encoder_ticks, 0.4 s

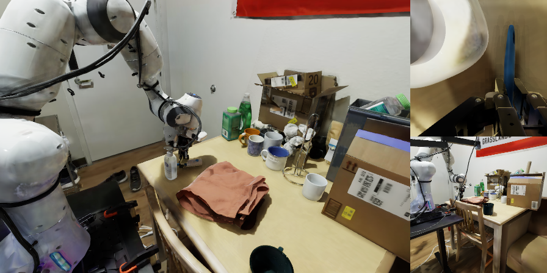R joints 33 35 -10 -120 23 145 23, 485 220 19, -18 6 -98, 34 94 0, 10. Camera 124 -474 597, 51 71 -48, 82 -57 3
2423,2450,1935,683,2307,3694,2315,10

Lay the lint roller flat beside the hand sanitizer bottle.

2422,2454,1937,688,2307,3694,2314,0
